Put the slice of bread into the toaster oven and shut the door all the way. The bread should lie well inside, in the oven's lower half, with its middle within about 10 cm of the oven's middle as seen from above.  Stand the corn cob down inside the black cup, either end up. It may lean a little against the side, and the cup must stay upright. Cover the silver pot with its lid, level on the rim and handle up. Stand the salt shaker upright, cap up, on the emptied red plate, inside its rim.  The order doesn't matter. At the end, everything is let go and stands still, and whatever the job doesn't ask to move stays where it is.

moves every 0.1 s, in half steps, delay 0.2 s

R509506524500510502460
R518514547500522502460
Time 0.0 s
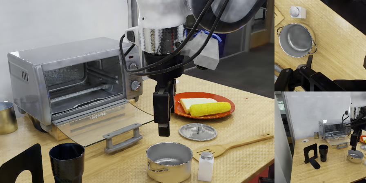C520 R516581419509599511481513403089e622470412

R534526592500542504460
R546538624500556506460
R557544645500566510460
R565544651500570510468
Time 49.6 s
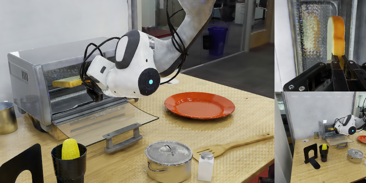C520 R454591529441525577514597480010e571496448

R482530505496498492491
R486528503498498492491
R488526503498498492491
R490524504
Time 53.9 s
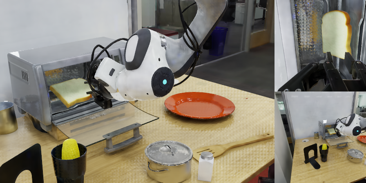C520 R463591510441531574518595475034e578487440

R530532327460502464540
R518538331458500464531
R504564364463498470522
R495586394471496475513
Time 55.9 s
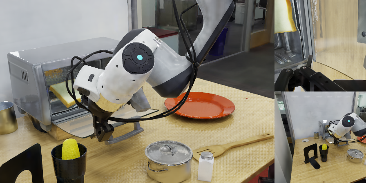C520 R464603477460569560539573443089e579485434

R429364559500492504500
R421378568500492502500
R412396576500492502500
R406410584500492502500
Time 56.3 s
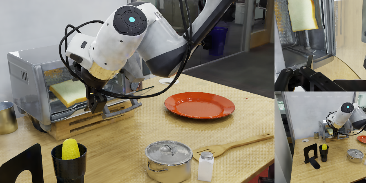C520 R460585482459568561539573444089e584481433

R400428588500494502500
R396444589500494502500
R398464585500494500500
R402478580
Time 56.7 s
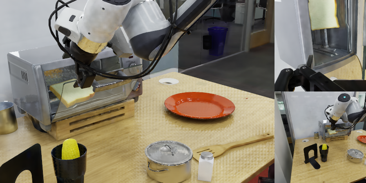C520 R452572492459568561538573444089e583482435

R413490568
R421498558
R430504549
R436504543
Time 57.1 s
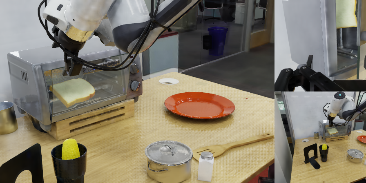C520 R443568502458567561539574445089e578487440

R449504532
R457504522
R465502514
R472502509
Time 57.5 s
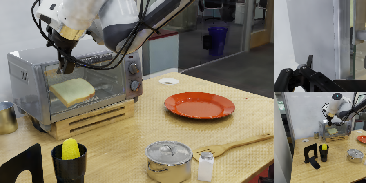C520 R438568507458567561539574445089e574491442

R474500507
R476500507
R478498509
R484498507
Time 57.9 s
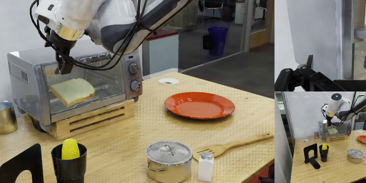C520 R437569507458568561539574445089e573492443

R488498505
R494498500
hold
hold
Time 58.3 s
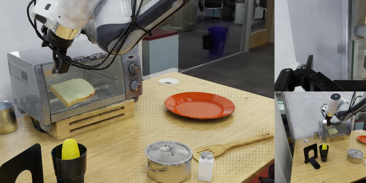C520 R434569508458568560540573445089e571494445

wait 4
R500498502
R498498504
R498498504
R498498504
R498498504
R498498504
R498498504
R498498504
R498498504
R498498504
R513494481
R528490459
R560486419498502500500
R594482380496504500500
R636492364490512498473
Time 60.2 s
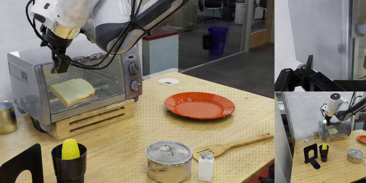C520 R434568508457568559540573445089e571494445

R670502366484520497473
R699520387476532493476
R717536404468540491486
R724546414464544488500
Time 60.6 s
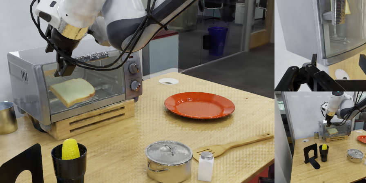C520 R443567490458572556538570439071e580485437

R724550418464546490500
R722550420464548490500
R720550422466548490500
R718548424466546490500
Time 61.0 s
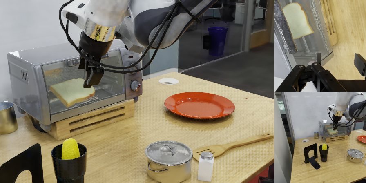C520 R464573479470582548529556423062e592477430

R716546424466546490500
R714546424466546490500
R714544426466546490500
R712544426466544490500
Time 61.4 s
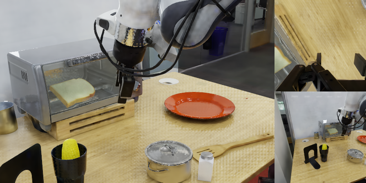C520 R492582467485593533510535407062e607471421

R710544425466542490500
R704542425466540492500
R698542425466538492500
R669534436472530495500
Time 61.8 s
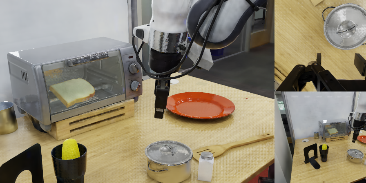C520 R517589457495599516489516402062e621470415

R641526444478524495500
R600516460488514497500
R567508471494508498500
R547504478
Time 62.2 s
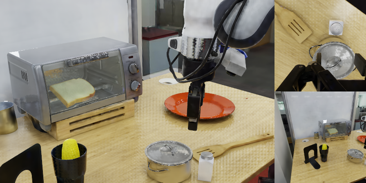C520 R536594449499600502474502404062e634471410

R539504484
R535504486
R535506486
R529504487
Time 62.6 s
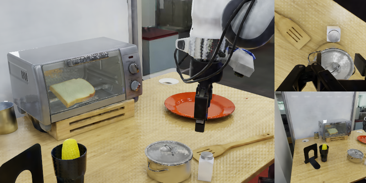C520 R540594448499600501472501404062e638471409

R520500491
R510498496
R504498498
hold
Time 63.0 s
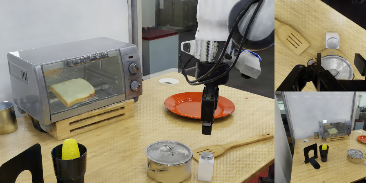C520 R543595446500600500472500404062e641472408

hold
R496502502
R496502502
R496502502
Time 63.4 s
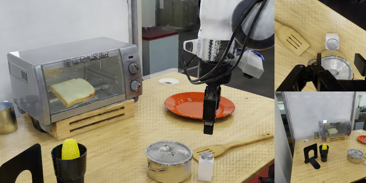C520 R544595446500600500471500404062e643472408

R496502502
R496502502
R496502502
R496500502
R496500502
R496498504
R496498504
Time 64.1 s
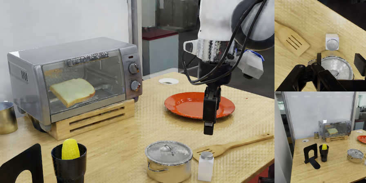C520 R544595446500600500471500404062e643472408

hold
hold
hold
hold
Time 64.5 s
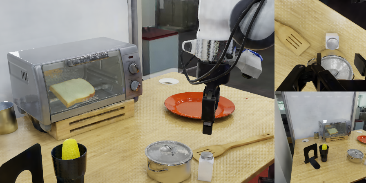C520 R543595446500600500471500404062e642472408

hold
R500530502
R500558502500498500500
R498594502
R498622502500496502500
R500624500
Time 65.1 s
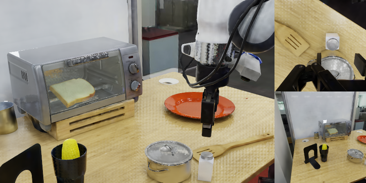C520 R543596446500600500471500404062e640472409

R500616500
R500590500
R498568500
R498540500
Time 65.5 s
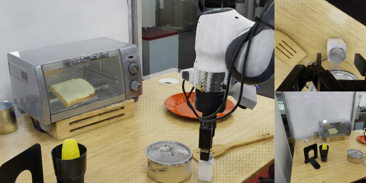C520 R543614446501600500471500404062e624470416

R498520502502494502500
R498506502502494504460
R496500504504496504460
R496498504504496504460
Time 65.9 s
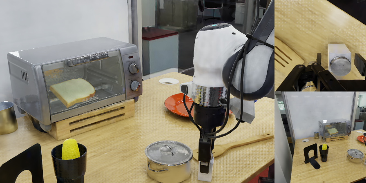C520 R544621446502600499471500404061e616470419

R498498502502496504460
R500500502502496502460
R502500500502496502465
R504500500502498502465
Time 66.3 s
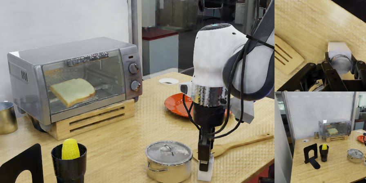C520 R543621446501600500471500404035e616470419

R504502498500498500465
R506500500
R506500500
R506500500
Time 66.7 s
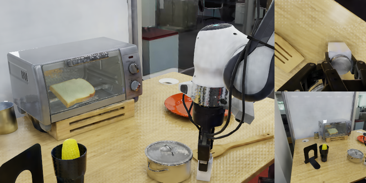C520 R542621446500600500473500404035e616470419

R506500500
R506470500
R506440502
R518406537
R529380569
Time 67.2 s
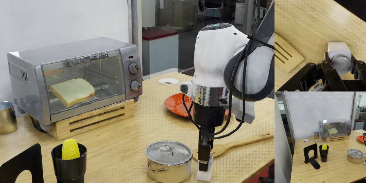C520 R543621446500600500473500404035e616470419

R545398618
R557428651
R560462669
R556482675
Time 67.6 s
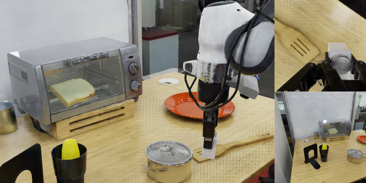C520 R547608457500600501473501404035e629470415

R544492680
R534496686
R525502693496500494490
R519504697496500492490
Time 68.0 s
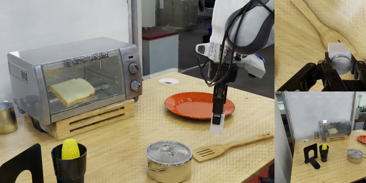C520 R556604479497600502473501404035e631470416

R511508701496500492490
R501508700496500494490
R489510702494500494490
R483510703494500494490
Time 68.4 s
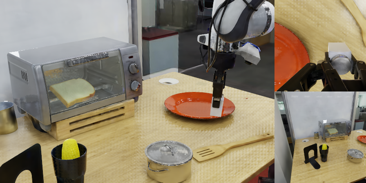C520 R561603509497600503473502404035e620470428

R473516703494500494490
R467520701494500496490
R468552665494500496490
R470582631494500496490
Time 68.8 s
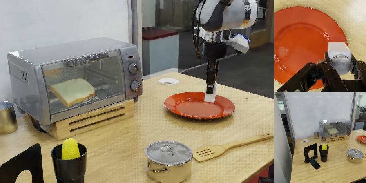C520 R561602536498600503473502404035e607475443

R474594581494500496490
R474592547494500498490
R475570527
R477550521
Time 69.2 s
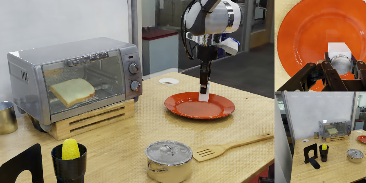C520 R560611553500600501473501404035e596484456

R481528519
R483514517
R483508517
R483506515
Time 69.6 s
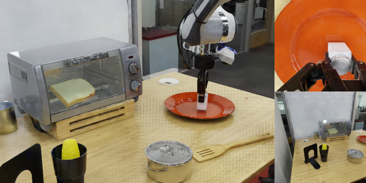C520 R559619554502600500473500404035e592489460

R483508513
R485508511
R487510511
R492508510
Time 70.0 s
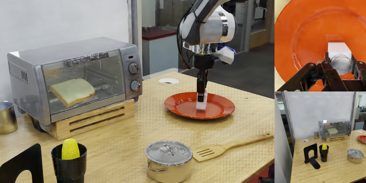C520 R558618555501600500473500404035e592489461

R496506506
R498502504
hold
hold
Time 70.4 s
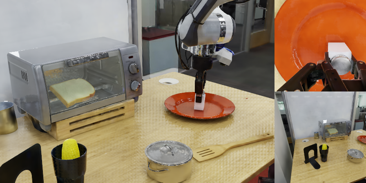C520 R557620556500600500473500404035e591490462

hold
R502498496
R502498496
R502498496
R502498496
R502498496
R502498496
R502498496
R500498496
R500498496
R500498496
R500498496
R500498496
R500498496500500500527
R500498496500500500527
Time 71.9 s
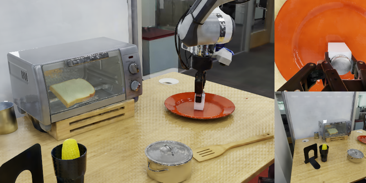C520 R557620557500600500473500404035e591490462

R502498496500500500527
R502498496500500500520
R502500498500500500511
hold
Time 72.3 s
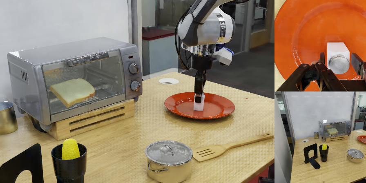C520 R557620557500600500473500404051e591490462

hold
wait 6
R500470502
R500438502
R504386492
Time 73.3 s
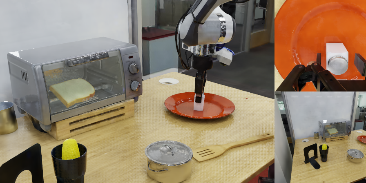C520 R557619556500600500473500404062e592489461

R513344479
R521346469
R524366461496504496500
R522420465496506494500
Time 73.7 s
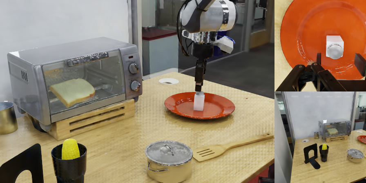C520 R557605556498600502475501403062e596485457

R517468471496506492500
R515498481496506492500
R513508489496506492500
R510506492498506492500
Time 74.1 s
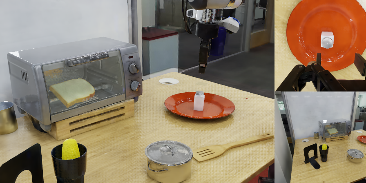C520 R558591553496600501475500403062e602479450

R510502496498506492500
R506500498498504494500
hold
hold
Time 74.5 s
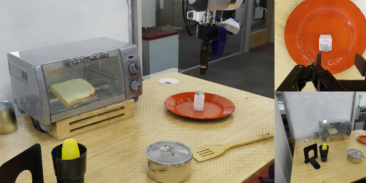C520 R559592552498600501474500404062e602479449

R502498504
R500498504
R498498506
R498498506
